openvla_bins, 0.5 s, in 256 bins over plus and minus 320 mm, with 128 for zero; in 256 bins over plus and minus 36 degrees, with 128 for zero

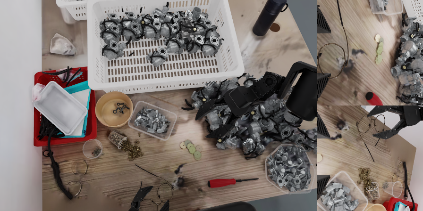R 147 69 838, -62 55 56, -47 -83 30, 59. L -1 314 896, 51 -36 78, 76 61 -22, 65. Camera 999, 0 -34 -94

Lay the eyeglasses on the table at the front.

128 128 128 128 128 128 142 128 131 136 128 128 128 118
